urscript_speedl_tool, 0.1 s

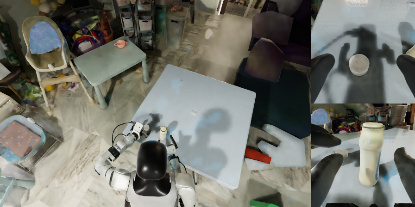R 51 997 395, -33 0 95, 95 1 33, 76. L -76 1005 488, 51 44 74, 82 0 -57, 77. Camera 1077, 0 83 56, 100 1 0

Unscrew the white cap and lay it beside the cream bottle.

speedl(in_tool([0.000, -0.004, -0.001, 0.00, 0.00, 0.00]), a=5) # right
rq_move(0) # right
speedl(in_tool([0.001, 0.003, 0.001, 0.00, 0.00, 0.00]), a=5) # left
rq_move(0) # left
